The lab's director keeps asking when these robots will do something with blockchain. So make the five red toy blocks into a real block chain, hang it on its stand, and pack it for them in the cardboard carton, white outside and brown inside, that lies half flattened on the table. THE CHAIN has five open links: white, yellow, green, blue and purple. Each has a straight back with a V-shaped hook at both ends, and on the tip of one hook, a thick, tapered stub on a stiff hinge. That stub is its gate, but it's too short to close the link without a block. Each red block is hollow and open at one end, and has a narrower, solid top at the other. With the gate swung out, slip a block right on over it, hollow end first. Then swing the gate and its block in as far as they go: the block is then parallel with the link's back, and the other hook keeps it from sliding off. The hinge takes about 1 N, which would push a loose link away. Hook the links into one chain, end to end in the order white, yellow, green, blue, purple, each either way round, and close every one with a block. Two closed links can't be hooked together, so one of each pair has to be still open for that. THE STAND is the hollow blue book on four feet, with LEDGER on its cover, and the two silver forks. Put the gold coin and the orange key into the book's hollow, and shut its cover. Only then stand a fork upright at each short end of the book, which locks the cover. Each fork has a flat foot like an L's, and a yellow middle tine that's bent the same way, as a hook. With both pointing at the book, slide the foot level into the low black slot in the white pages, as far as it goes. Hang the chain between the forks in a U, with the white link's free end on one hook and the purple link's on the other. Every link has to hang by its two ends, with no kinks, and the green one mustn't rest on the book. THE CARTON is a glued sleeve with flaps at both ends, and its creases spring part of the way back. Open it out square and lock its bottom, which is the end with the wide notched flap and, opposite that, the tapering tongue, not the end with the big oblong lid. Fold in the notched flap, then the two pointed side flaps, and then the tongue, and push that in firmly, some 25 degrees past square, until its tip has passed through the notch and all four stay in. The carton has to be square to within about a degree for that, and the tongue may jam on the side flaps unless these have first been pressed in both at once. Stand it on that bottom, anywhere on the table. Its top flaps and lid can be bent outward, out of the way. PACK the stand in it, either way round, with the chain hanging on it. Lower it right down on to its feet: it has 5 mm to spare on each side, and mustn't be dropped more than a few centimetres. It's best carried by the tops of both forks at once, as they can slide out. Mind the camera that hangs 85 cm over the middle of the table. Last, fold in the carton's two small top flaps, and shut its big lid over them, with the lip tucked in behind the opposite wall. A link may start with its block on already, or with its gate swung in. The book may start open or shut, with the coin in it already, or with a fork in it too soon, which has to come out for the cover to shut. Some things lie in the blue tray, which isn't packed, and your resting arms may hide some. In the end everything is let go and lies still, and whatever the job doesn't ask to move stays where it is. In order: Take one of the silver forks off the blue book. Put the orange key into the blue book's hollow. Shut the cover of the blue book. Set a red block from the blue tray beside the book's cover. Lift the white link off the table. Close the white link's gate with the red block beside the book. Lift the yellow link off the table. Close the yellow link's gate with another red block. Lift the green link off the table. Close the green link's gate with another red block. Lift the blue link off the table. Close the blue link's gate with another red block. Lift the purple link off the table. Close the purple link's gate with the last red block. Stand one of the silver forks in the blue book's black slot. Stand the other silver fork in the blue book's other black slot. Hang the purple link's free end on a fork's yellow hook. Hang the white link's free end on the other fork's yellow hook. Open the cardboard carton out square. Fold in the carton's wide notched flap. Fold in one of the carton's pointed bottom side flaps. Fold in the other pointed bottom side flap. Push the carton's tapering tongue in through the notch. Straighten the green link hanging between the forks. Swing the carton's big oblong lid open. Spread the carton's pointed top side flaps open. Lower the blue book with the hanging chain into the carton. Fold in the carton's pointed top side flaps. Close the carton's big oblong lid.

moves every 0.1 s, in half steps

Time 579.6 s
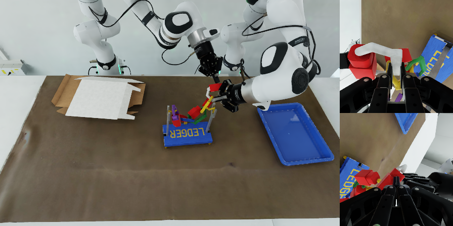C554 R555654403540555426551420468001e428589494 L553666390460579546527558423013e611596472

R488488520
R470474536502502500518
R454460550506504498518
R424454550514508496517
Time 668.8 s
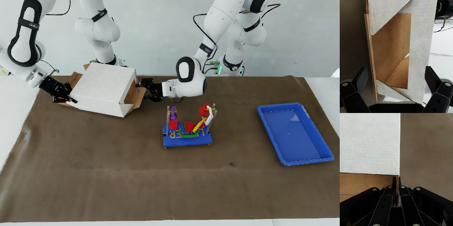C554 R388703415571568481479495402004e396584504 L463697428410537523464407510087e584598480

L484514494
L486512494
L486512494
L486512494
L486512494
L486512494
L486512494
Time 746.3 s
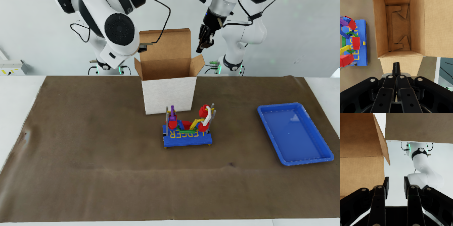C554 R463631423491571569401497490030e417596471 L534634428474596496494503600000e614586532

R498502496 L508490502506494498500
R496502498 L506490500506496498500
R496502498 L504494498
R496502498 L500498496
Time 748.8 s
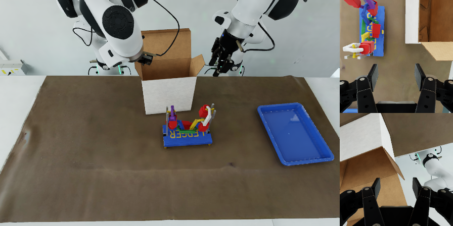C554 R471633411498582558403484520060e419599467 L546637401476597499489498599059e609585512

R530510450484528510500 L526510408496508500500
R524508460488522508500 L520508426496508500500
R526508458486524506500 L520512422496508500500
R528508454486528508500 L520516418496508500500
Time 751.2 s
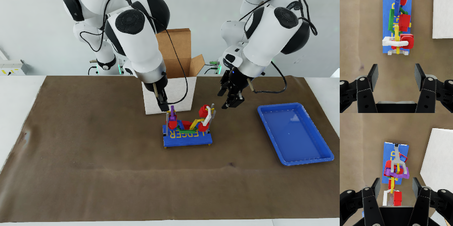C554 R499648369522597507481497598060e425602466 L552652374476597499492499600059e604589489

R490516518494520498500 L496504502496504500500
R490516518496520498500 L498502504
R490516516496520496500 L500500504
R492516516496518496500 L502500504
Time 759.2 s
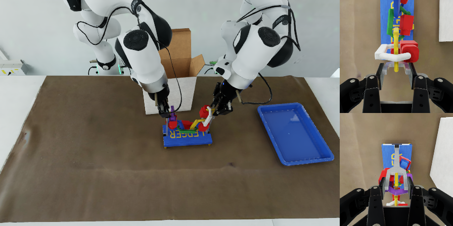C554 R502665371525597501494500600041e423596473 L548666374476597498493500600040e603589488

R496502502502500500460 L500494502500500500460
R496502502502500500460 L500494502500500500460
R496502502502500500460 L500494502
R498502502 L500494502
R498500502 L500494502
L500494502
L500494502
L500494502
L500494502
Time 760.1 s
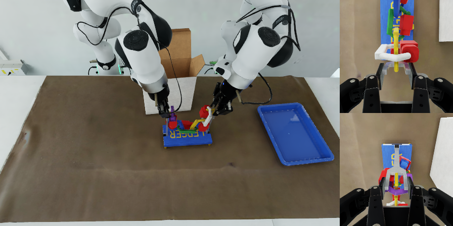C554 R502665371524597502494500600041e424596473 L548666374476597498493500600040e603589488

L500494502
L500494502
L500494502
L500494502
L500494502
L500494502
L500496502
L502496502
L502498502
R502492502 L498488502
R506484504 L494480502
R506466504 L488464504
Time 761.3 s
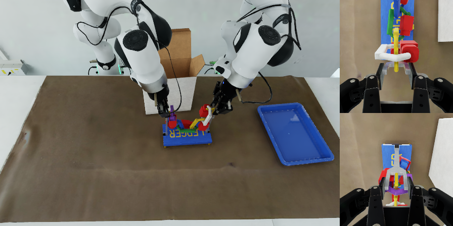C554 R501664371524597503493499600041e424596473 L548664374476597499494500600040e603589488

R506450504 L484450506
R498426506 L474426508
R490408508496500500490 L468408512
R480392514 L460392518498494500490
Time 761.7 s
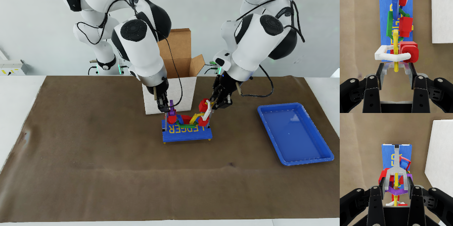C554 R500656372524597504492498600041e423596473 L545655376476597500495499600040e603589489

R472382518 L454382522498492500490
R466380520496500498490 L452380524498492498490
R464380520 L450380524498492498490
R464384518 L450384522496492498490
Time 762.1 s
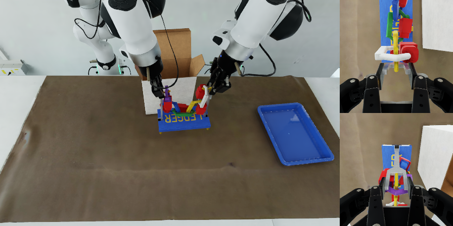C554 R495639376523597504490498600041e422594476 L540638381475597500494498600040e603589490

R464386518496500498490 L450388520496492498490
R466390518 L452392520496492498490
R468394518496500498490 L452396518498492498490
R470398518 L452400516498492498490
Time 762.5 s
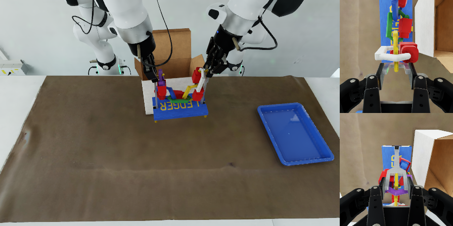C554 R490623381523597505489497599041e421593477 L535622387476597499493499600040e601589491

R468400516494500496490 L450404514498492498490
R470404516494502496490 L450412510498492498490
R470406514494502498490 L452418506498492500490
R478414516496504498490 L458426506498492500490
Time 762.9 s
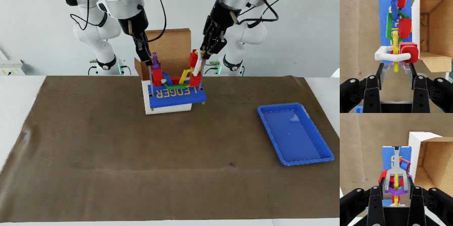C554 R485609386523597505486498599041e421593477 L530608393476597499492499600040e599590489

R486422516496504498490 L464434506498492500490
R494434518496506498490 L472444506498494498490
R500442520496506498490 L478454508498494498490
R504452530496508498490 L482464516498494498490
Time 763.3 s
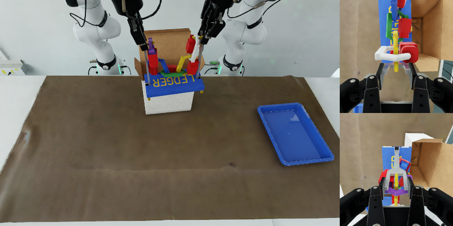C554 R483600391523597505485498599041e421594476 L528598398475597499491499600040e597591486

R504458538496508498490 L482472524498494498490
R502468550498508498490 L480482538498494498490
R500474566496508498490 L478488552496494498490
R500482580496508498490 L480496568496494498490
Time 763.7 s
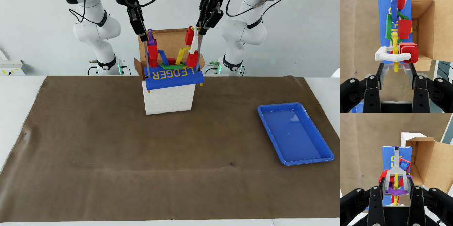C554 R482596398523597505485498599041e420592480 L527594405476597499491498600040e597590489

R498492592496508498490 L482504578496494498490
R496500596496510498490 L484514582496494498490
R494508592496510498490 L480522576496494500490
R494510568496510498490 L480526552496496500490
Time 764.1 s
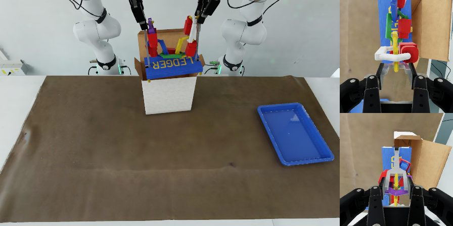C554 R482594410522597506484498599041e416586493 L526592418477597499491499600040e601587499

R494516556496510496490 L480530542496494502490
R496518546496510496490 L480530530498494504490
R496518538496510496490 L480530524498494504490
R496516534494508496490 L480530520496494504490
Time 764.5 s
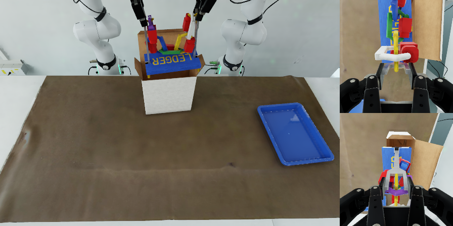C554 R481596417522597506485497599041e414584502 L526594424478598500491498600040e604585506

R496514528494508496490 L480526516496494504490
R496512524494508496490 L480526512496494504490
R498510522494508496490 L480524508496494504490
R498512518494508496490 L480524506496492504490
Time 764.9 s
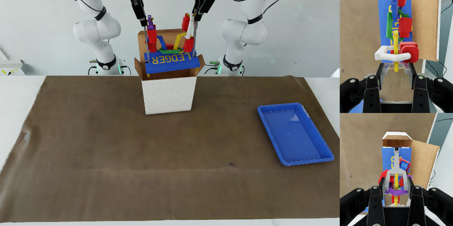C554 R481598421522597506485497599041e413583507 L526596428478598500492498600040e605585509

R498512518494508496490 L480524506496492504490
R498510516494508494490 L482522504496492504490
R498506512494508494490 L482518500496492504490
R500502508494508494490 L482514496496494506490
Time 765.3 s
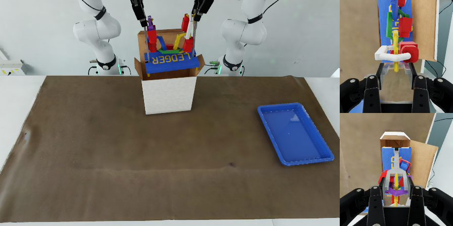C554 R481599423522597507485496599041e412583510 L526598430479598500492498600040e606585512

R500500504492508496490 L482512492496492506490
R500498502492508496490 L482512490496492506490
R500498500492508496490 L482510488496492506490
R500498500492508496490 L482510488496492506490
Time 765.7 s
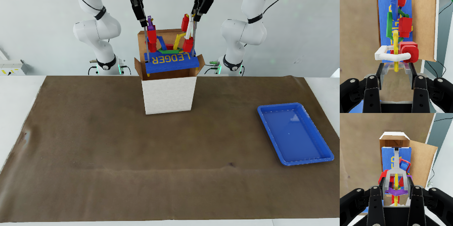C554 R481600423522597507485496599041e412583511 L526598430478598500492498600040e607585512

R500496500492508496490 L482510488496494506490
R500496500492508496490 L482510488496494506490
R500496500492508496490 L482508488496494506490
R500496500492508496490 L482508488496494506490
R500496500492508496490 L482508488496494506490
R502496500494506496490 L482510488496494504490
R502498500496506498490 L484510490496494504490
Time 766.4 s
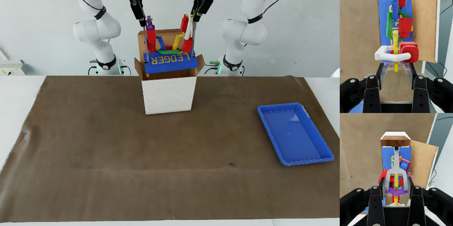C554 R480600423523597504487499599041e411583513 L525598429478597499491499600040e607585512

R504498500 L486510492498494504490
R508498498 L490508494498494504490
R510498496 L490508492498494504490
R510496496 L490508492498494504490
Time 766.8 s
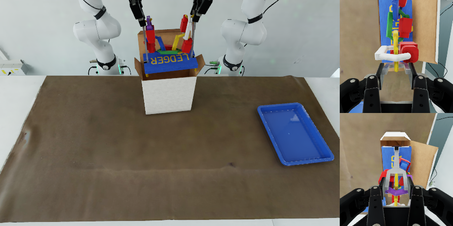C554 R480600423523597504488499599041e411583514 L525599429477597499491499600040e607585513

R508496496 L490506492498494502490
R508496496 L490506492498494502490
R508496496 L490506492498494502490
R508496496 L490506492498494502490
R508496496 L490506492498494502490
R508496496 L490506492498494502490
R508496498 L490506494498494502490
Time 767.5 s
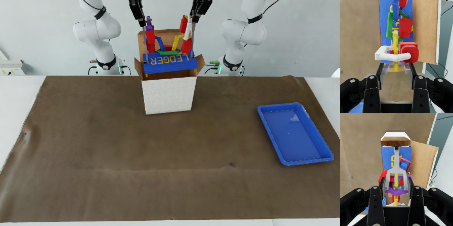C554 R479600423523597504488499599041e411583514 L524599429477597498491500600040e607585513

R510496498 L492506494
R510496500 L496504496
R510496500 L496504496
R510496500 L496504494
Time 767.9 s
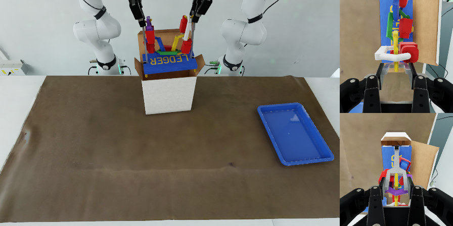C554 R479600423523597504488499599041e411583514 L524599429477597498490500599040e607585513

R510496500 L494504494
R510496500 L494504494
R508496502 L494504494
R508500500 L494510492500498502490
R508502498498502502490 L494516490500498504490
R508506498 L494520490
R506510500 L492524492500500506490
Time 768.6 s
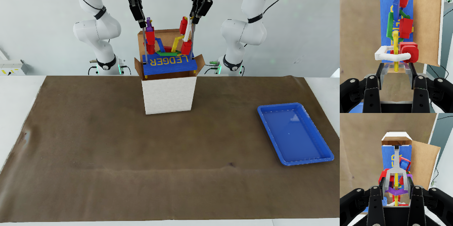C554 R480601422523597503489499599041e411583514 L524600428476597497489500599040e608585514

R506508502 L492522494
R504510504 L490524494
R504512506 L490524496
R504512506 L490522496
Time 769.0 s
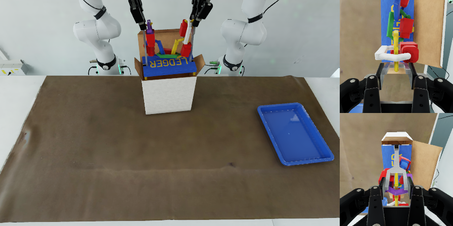C554 R480603422523597503489499599041e411583514 L524603428476597497488500599040e609584516

R504508506 L490518496
R504502506 L490512498
R504500506 L490508498500504504490
R504498504 L490506498500504504490
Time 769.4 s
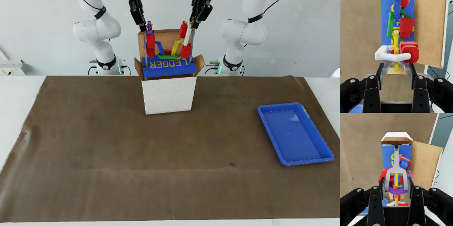C554 R480604422523597503490499599041e411583515 L524604428476597496488500599040e609584516

R502496504 L490504496500504504490
R502496504 L490504496500504504490
R502496504 L490504496502504504490
R502496504 L490504496502504504490
R504496504 L490504496502504504490
R504496504 L490504496502504504490
R502498504 L490504496502504504490
R502498504 L490504496502504504490
R502498504 L490504496502504504490
R502498504 L490504496502504504490
R502498504 L490504496502504504490
R502498504 L488504498502504504490
R502498504 L488504498502504504490
R502498504 L488504498502504504490
R502498504 L488504498502504504490
R502498504 L488504498502504504490
R502498504 L488504498502504504490
R502498504 L488504498502504504490
R502498504 L488504498502504504490
R502498504 L488504498502504504490
R502498504 L488504498502504504490
R502498504 L488504498502504504490
R502504506 L488510498502504504490
R502512506 L488518498502504504490
R502520506 L488526498502504504490
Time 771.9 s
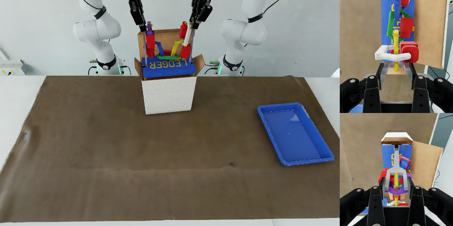C554 R480604422523597503490499599041e411583516 L524605428476597497487500599040e609584517

R502526506 L488532498500506504490
R502528506 L488534500500504504490
R502530506 L488534500500504504490
R502528508 L490534500500504506490
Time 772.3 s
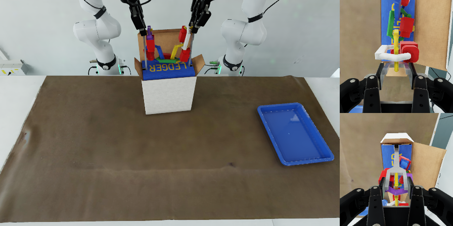C554 R480609422523597503490499600041e411583517 L524609428476597496487500599040e610585518

R504524508 L490530500500504506490
R504522508 L490526500500504506490
R504518506 L490522500500504504490
R504518506 L490520500502504504490
